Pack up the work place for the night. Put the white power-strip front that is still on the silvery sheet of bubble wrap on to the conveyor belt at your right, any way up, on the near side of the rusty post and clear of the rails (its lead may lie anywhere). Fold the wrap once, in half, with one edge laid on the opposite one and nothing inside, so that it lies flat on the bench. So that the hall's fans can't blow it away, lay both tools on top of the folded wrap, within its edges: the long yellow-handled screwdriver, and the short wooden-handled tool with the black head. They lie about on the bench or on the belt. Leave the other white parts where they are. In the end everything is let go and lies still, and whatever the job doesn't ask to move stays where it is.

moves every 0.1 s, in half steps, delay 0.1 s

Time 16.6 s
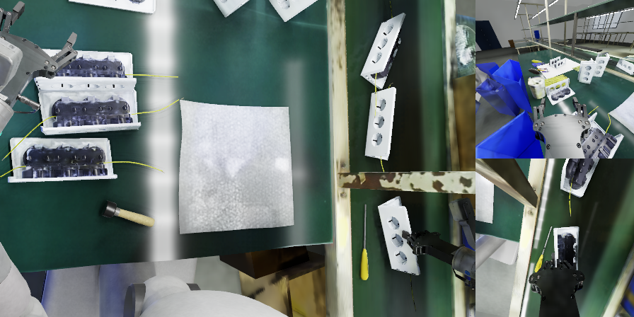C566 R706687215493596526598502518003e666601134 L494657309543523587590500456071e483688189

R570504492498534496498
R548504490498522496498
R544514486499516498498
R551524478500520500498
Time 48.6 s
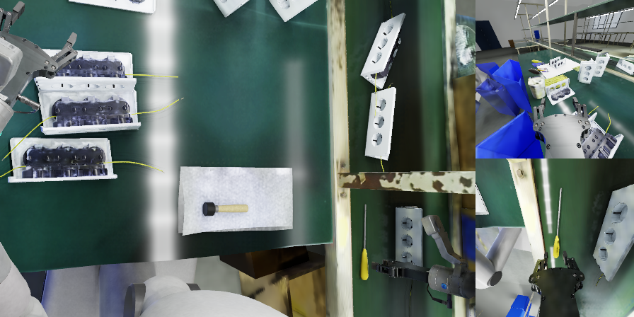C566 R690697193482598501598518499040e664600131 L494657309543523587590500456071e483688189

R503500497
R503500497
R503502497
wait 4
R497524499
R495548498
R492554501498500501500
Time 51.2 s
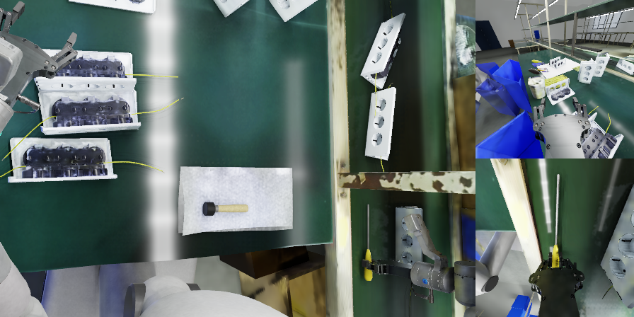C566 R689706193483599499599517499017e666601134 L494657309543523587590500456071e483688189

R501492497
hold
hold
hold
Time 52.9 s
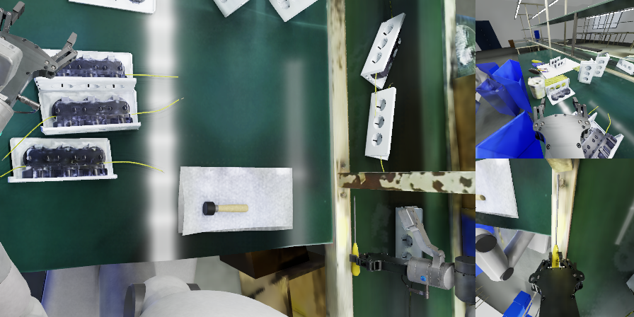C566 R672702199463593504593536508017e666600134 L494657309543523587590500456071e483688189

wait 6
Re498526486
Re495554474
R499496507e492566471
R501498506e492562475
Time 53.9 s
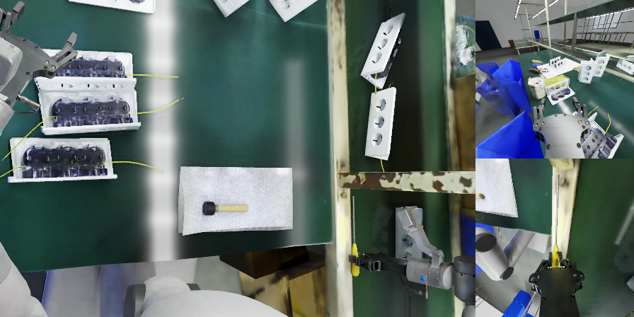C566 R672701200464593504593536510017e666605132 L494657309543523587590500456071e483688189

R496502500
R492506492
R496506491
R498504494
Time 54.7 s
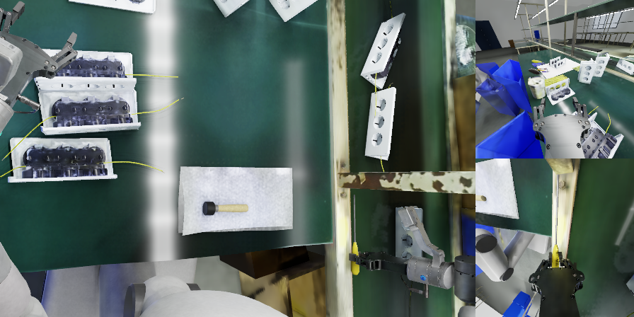C566 R671702200463593504593536509017e665611129 L494657309543523587590500456071e483688189

hold
hold
hold
R481496495502490499490
R459492491502480499490
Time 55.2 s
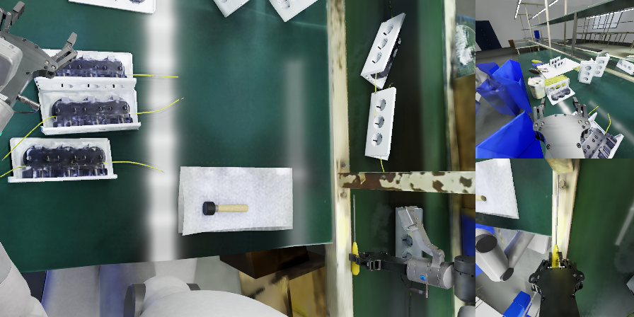C566 R670702199463593504593536512017e664611129 L494657309543523587590500456071e483688189

R441490495504472500490
R434492498504468500490e500464504
R451494497503478501490e503460512
R455504506500476500490
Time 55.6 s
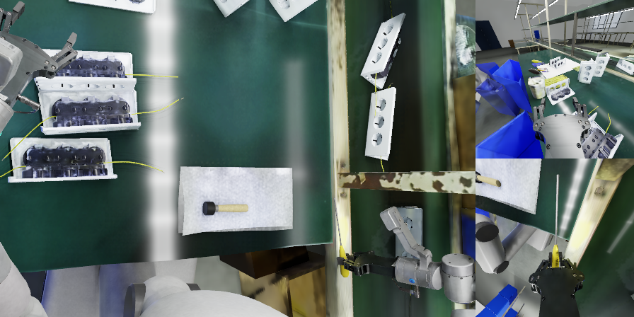C566 R658700199463593499588536530017e664608129 L494657309543523587590500456071e483688189

R445510524504468498490
R455506522504476498490
R460508528504478498490
R456512540505470496490e529502553
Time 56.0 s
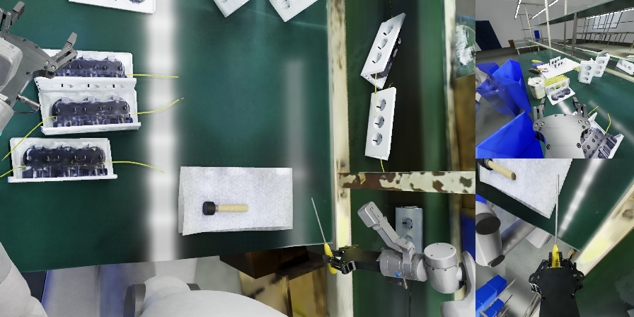C566 R649702203464593495582534546017e668607135 L494657309543523587590500456071e483688189

R458508535504474498490e525500548
R460506533502476499490
R456508545504472498490
R460506539504476498490
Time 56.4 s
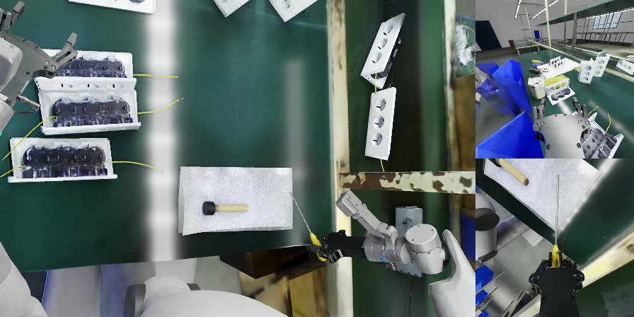C566 R640703211467594490572532562017e673609145 L494657309543523587590500456071e483688189

R461504541505474496490
R457504551506470493490
R462502543504476498490
R461500541503474497490
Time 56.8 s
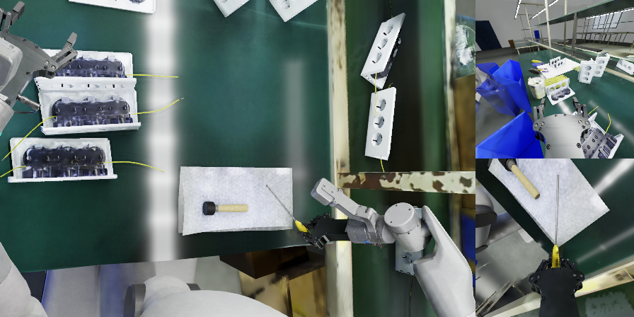C566 R632704219472595487560528575017e677613158 L494657309543523587590500456071e483688189

R457502547506468493490
R463500535506478498490
R466496536505478496490
R460496550506468493490
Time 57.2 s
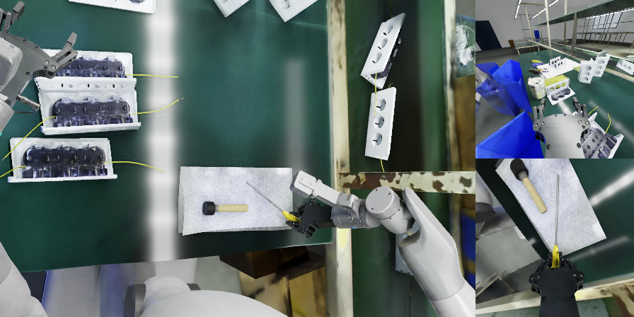C566 R626705227479597485546524585017e678617171 L494657309543523587590500456071e483688189

R467496536505478496490
R473496529504478494490
R467498536505468491490
R460496543505462491490
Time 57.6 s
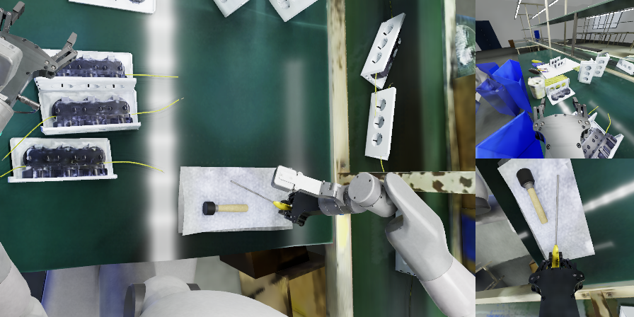C566 R618704235488598484525518595017e676619187 L494657309543523587590500456071e483688189

R464494544504464489490e476478591
R473502538500466489490e471468589
R485510537499468487490
R492532521499482492490
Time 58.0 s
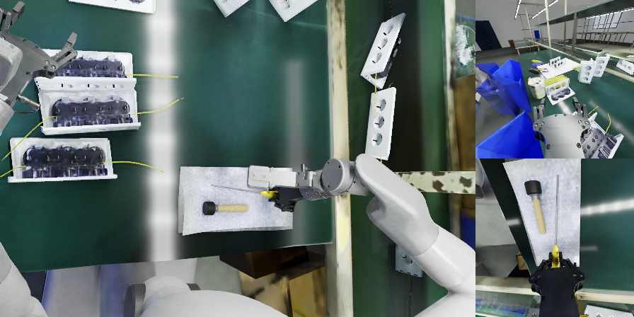C566 R613705242499599483506517598017e672617200 L494657309543523587590500456071e483688189

R496552506
R499538498500500500514e494498511
R498514496498502501513e498488505
R502498506502500499511
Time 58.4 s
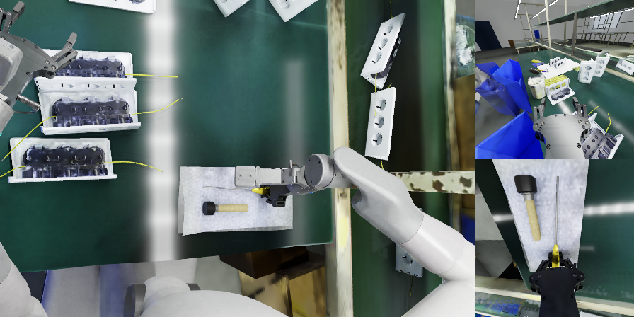C566 R612711242500598482504518598027e669618205 L494657309543523587590500456071e483688189

hold
hold
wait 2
R501470502
R500440504
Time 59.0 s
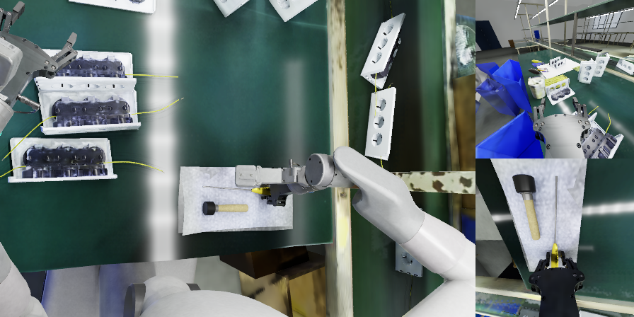C566 R613709242500598482504518598029e669615205 L494657309543523587590500456071e483688189

R504412514500500500540
R505396517502500499540e498426494
R495410513509504507529e506436473
R489430505514506513510
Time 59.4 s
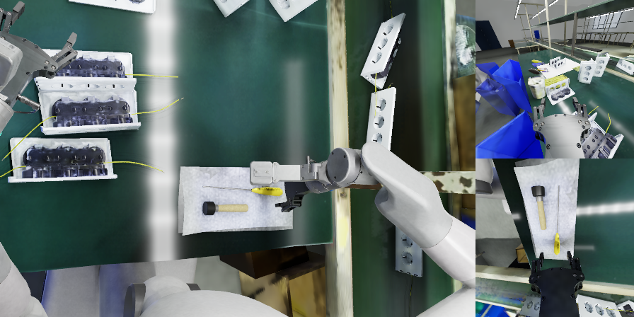C566 R612691244498599484505516599069e671607201 L494657309543523587590500456071e483688189

R484452498518510521500
R481464502522512525500
R489482500512508517500e515500454
R499496498e502490488
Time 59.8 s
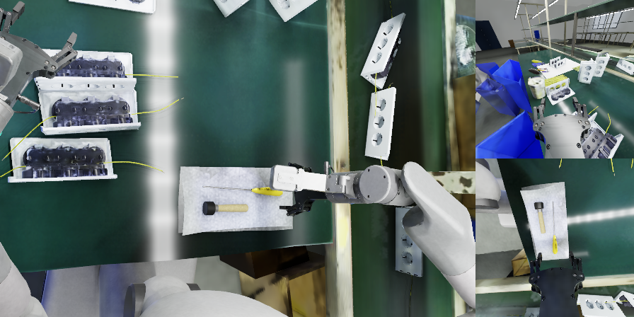C566 R609684244483598495510506599070e675606191 L494657309543523587590500456071e483688189

R503498501
hold
hold
hold
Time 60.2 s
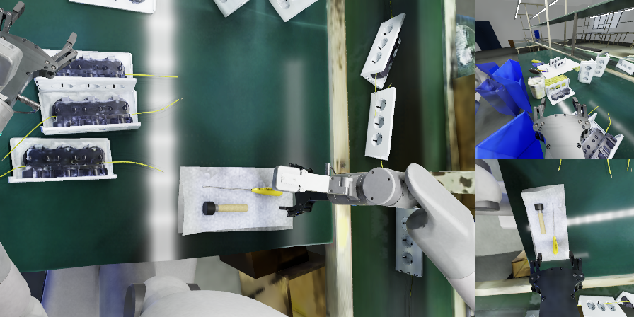C566 R609684244483598496510506599070e675605189 L494657309543523587590500456071e483688189

hold
hold
hold
hold
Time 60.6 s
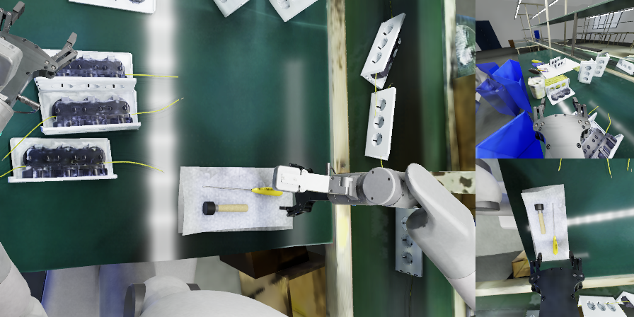C566 R609684244483598496510506599070e675605190 L494657309543523587590500456071e483688189

hold
hold
hold
hold
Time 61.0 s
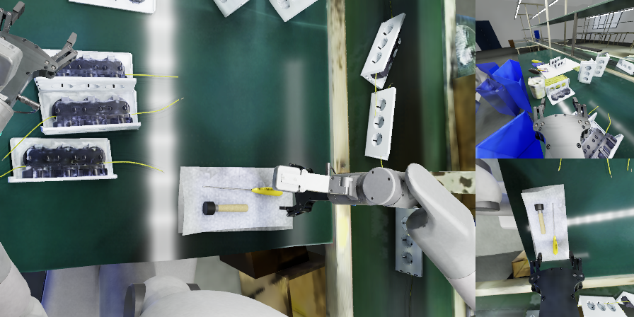C566 R609684244483598496510506599070e675605190 L494657309543523587590500456071e483688189

hold
hold
hold
hold
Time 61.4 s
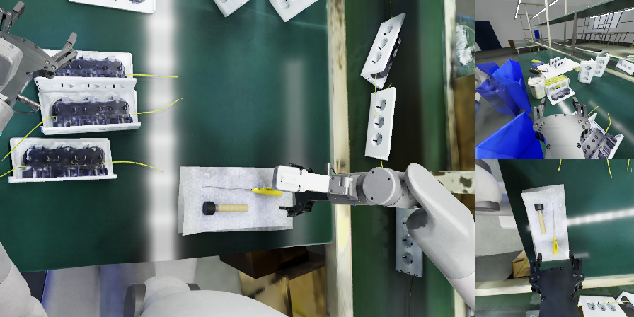C566 R609684244483598496510506599070e675605190 L494657309543523587590500456071e483688189

done
